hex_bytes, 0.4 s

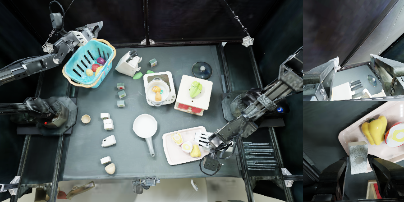R 246 827 112, 1 100 0, -96 1 29, 38. L -232 558 553, 58 5 81, 67 -60 -45, 68. Camera 872, -1 93 36, 100 1 0

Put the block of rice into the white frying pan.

819BE955E7F87F897EFFF800800800800800800000
